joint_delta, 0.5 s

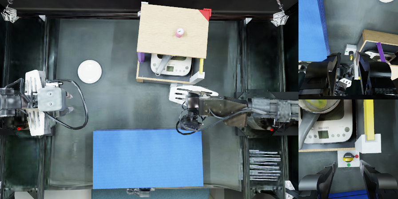R joints -5 -4 24 -18 69 -79, 91 -150 148, 30 0 -95, -13 -99 -4, 48. L joints 5 -38 27 1 71 -2, 28 216 295, 6 -50 -87, 99 12 0, 25. Camera -4 5 848, 8 -2 -100, 0 -100 2

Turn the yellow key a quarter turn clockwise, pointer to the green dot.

R512530515479472512501 L500500500500500500501
